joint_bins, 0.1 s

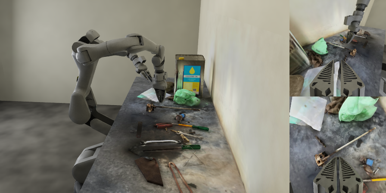R joints 39 -6 -116 -82 113 -59 0, 470 97 99, 7 18 -98, 93 -37 -1, 6. L joints 131 48 -63 -121 -40 25 -63, 359 368 172, 56 -59 -58, -73 -69 0, 26. Camera 546 -1764 811, -10 93 -34, 99 11 0

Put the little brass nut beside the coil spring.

123 137 128 137 123 131 131 0 128 128 128 128 128 128 128 56
